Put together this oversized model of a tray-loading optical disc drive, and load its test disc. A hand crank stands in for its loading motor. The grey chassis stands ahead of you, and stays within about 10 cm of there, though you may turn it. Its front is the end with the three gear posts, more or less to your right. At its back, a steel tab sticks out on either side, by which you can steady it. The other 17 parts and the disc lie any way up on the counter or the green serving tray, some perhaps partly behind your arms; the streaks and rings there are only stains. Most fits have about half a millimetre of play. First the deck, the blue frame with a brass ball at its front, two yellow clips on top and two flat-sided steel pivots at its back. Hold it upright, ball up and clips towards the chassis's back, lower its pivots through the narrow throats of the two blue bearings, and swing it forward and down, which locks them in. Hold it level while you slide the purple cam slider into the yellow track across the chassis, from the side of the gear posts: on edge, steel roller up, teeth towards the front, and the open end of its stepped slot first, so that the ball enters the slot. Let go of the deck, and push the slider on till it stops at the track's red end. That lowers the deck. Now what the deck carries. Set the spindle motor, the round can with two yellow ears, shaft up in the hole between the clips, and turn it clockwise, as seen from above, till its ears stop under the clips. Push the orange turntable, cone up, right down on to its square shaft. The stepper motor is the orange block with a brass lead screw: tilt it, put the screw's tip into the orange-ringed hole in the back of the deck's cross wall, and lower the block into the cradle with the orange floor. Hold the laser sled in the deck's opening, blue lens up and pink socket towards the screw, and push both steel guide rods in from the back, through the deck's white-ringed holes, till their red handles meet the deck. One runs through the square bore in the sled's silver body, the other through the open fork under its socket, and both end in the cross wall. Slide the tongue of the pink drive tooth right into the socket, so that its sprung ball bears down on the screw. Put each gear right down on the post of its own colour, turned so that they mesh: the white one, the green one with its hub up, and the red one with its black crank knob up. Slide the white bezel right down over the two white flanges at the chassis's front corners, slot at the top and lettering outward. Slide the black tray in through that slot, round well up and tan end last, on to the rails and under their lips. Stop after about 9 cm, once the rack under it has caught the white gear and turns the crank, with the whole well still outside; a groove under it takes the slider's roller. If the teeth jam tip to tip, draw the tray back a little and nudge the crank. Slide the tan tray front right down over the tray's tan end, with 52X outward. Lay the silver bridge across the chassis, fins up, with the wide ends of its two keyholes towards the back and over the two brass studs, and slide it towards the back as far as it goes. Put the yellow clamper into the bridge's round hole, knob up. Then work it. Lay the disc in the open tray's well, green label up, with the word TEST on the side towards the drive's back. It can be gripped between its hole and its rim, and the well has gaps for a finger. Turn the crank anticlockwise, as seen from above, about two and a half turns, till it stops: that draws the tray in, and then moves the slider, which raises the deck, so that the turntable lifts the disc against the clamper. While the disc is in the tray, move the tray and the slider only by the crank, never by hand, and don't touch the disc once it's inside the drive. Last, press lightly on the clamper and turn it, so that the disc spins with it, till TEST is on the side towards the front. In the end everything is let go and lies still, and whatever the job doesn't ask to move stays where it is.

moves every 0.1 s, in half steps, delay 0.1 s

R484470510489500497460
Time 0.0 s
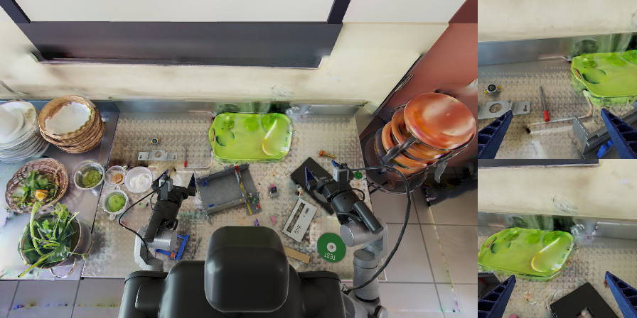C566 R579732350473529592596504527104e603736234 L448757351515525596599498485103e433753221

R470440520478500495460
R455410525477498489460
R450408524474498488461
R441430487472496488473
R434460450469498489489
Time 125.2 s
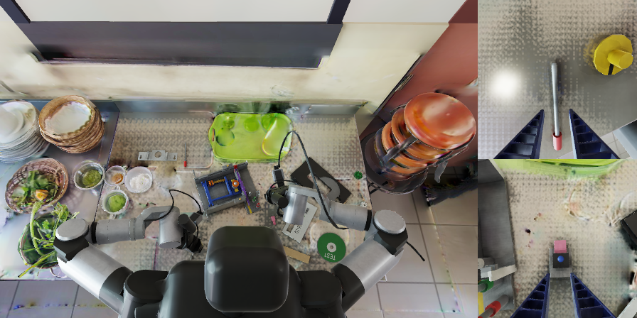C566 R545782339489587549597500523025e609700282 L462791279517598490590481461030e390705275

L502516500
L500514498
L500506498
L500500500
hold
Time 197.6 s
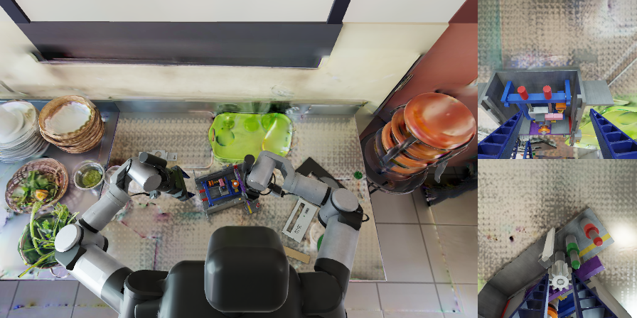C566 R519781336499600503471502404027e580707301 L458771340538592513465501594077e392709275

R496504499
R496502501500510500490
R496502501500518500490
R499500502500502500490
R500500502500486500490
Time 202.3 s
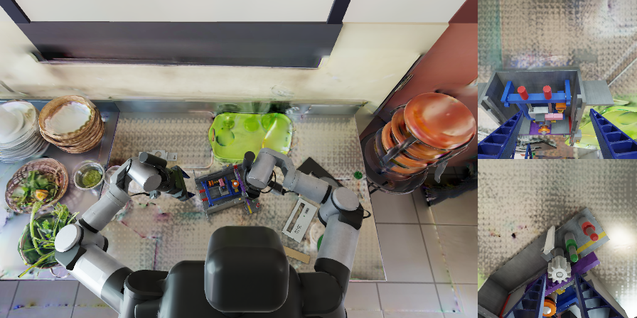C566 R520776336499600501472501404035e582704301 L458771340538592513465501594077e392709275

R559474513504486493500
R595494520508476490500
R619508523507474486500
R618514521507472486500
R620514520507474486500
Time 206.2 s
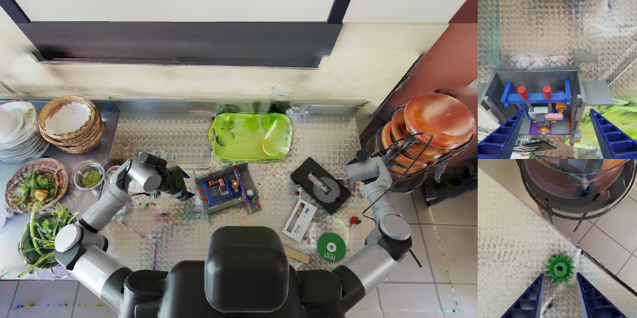C566 R643788362539586534566500425039e610701280 L458771340538592513465501594077e392709275

R505508503
R503508503
R505510505
R505512505
R505508503
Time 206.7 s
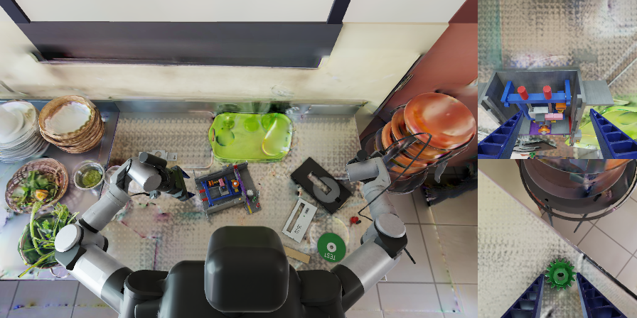C566 R644790363539586534567500425039e609703281 L458771340538592513465501594077e392709275

hold
hold
hold
hold
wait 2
R500500500502500500461
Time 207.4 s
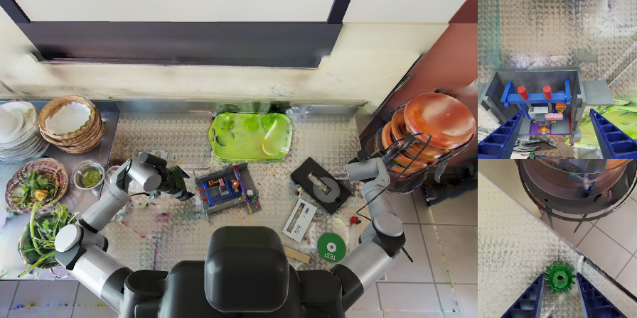C566 R645791363539586534566500425039e608704282 L458771340538592513465501594077e392709275

R500500500502500500461
R501500498500500500476
R501500498498502500485
R501500498500502500485
R500500500500500500485
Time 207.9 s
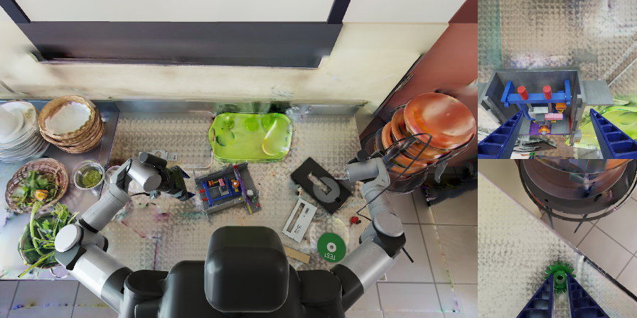C566 R645791363539585535566500425016e608704282 L458771340538592513465501594077e392709275

hold
hold
hold
hold
R491470496500498500490
R480438493500494500490
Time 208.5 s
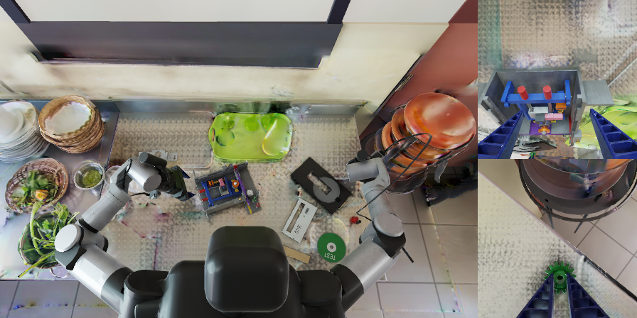C566 R644790363539586534566500425016e609703281 L458771340538592513465501594077e392709275

R435448487498480500490
R392472479497470503490
R374488471495466503490
R381486467494466501490
R379486468495464503490
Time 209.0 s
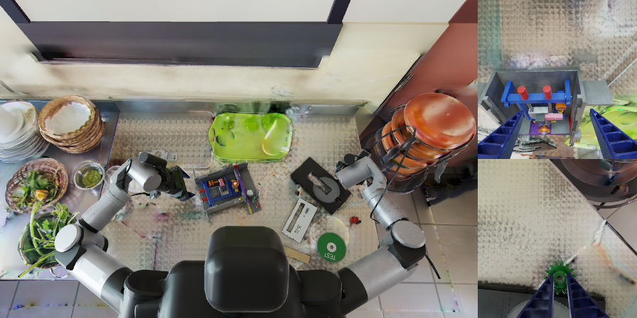C566 R620780357529587540582499443016e616694273 L458771340538592513465501594077e392709275

R381484467497466503490
R381484467496466501490e504504493
R379484468496466501490e500510500
R376484470497466503490
R377482470499466502490
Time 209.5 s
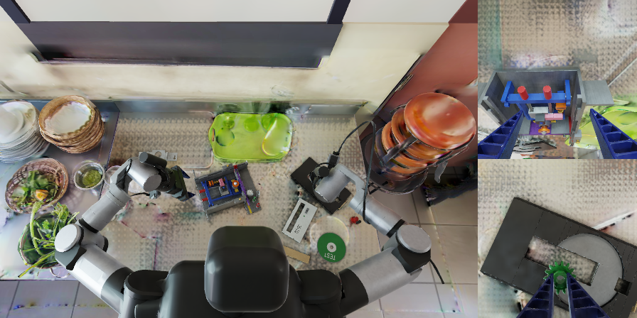C566 R592777349516589542594499467016e617693272 L458771340538592513465501594077e392709275

R378480472502466501490
R379482470502466501490
R379484468504466501490
R381484469504466501490e474534529
R379484468504466501490e465540535
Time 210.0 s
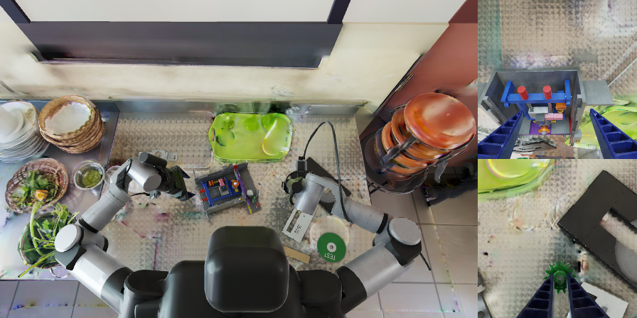C566 R561772342502589546600500497016e612696278 L458771340538592513465501594077e392709275

R377480470504468501490
R379480468504466501490
R381482469504466501490
R399494475504472501490
R417502479504476501490
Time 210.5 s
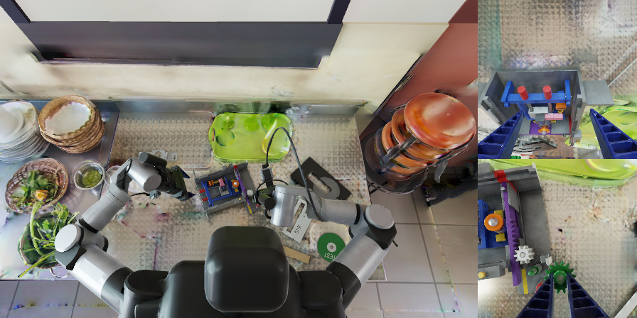C566 R530768334487587548596500526016e601704288 L458771340538592513465501594077e392709275

R458516488502488500490
R489524497e491528496
R502518500e500520492
R501506498
hold
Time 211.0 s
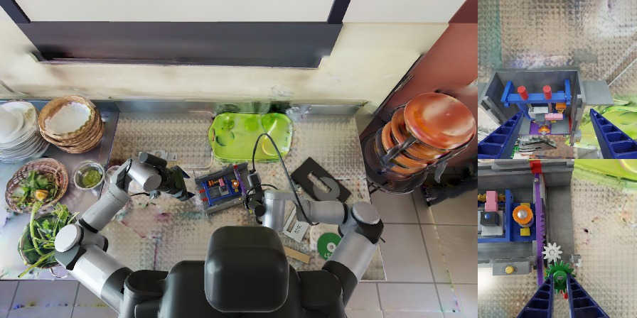C566 R522772331483586547594500534016e595709291 L458771340538592513465501594077e392709275

hold
R501502504496514501490
R501504504494528499490
R499504504496520499490
R499504502498508500490
R502506501
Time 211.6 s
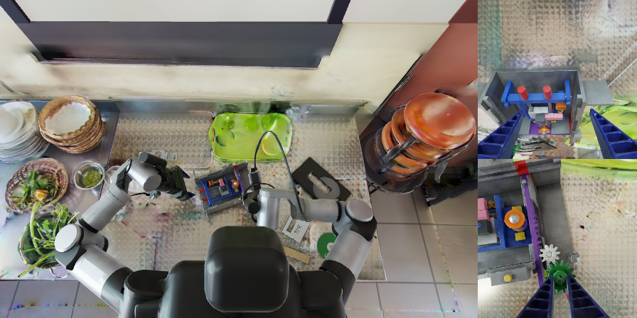C566 R522773332490588546598500521016e592711293 L458771340538592513465501594077e392709275

R500506500
R500508500e501490504
R500510498e501488504
R502508501
R500510500
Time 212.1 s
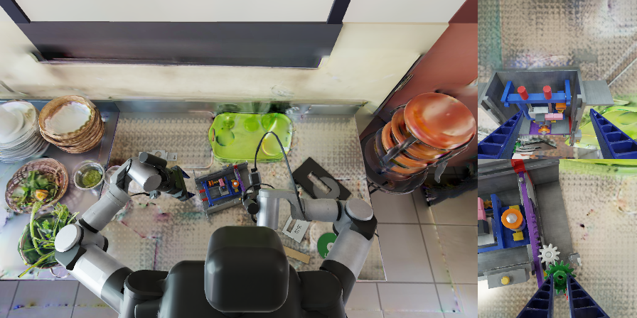C566 R522775332490588546598501520016e592710293 L458771340538592513465501594077e392709275

R500512500
R500514500
R500514500
R500516500
R500512500
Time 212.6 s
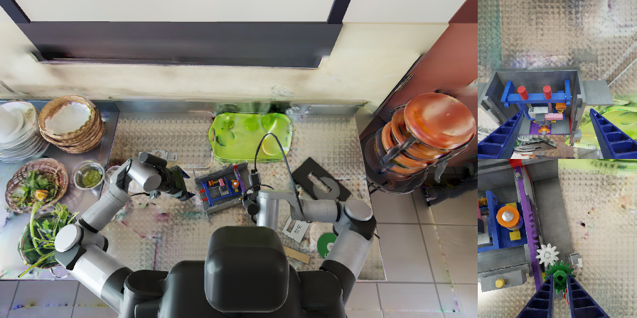C566 R522777332490588546598500520016e592711293 L458771340538592513465501594077e392709275

R500500500
hold
hold
hold
R500502500
hold
R500506500
R500508500
R500500500
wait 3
R500496500
R500492500
R500492500500486500490
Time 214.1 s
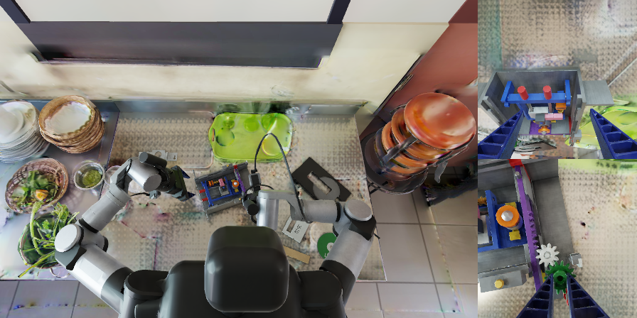C566 R522778331490588546598501520016e592711293 L458771340538592513465501594077e392709275

R500500500500500500490
R500500500500500500490
R500500500500492498490
hold
hold
